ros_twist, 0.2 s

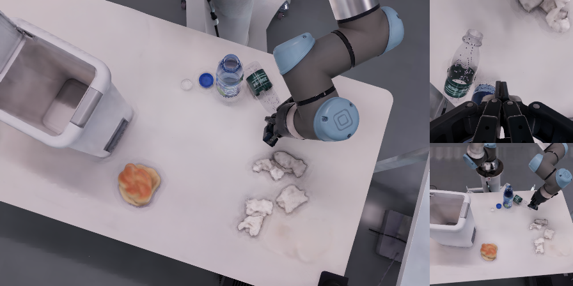R 300 444 124, 6 -31 -95, 98 22 -1, 0. Camera 534 506 1116, -10 -11 -99, -73 68 0

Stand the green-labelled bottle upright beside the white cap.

twist: {linear: {x: -0.050, y: -0.049, z: -0.012}, angular: {x: -0.17, y: -0.07, z: -0.34}}
gripper: {position: 0.040}
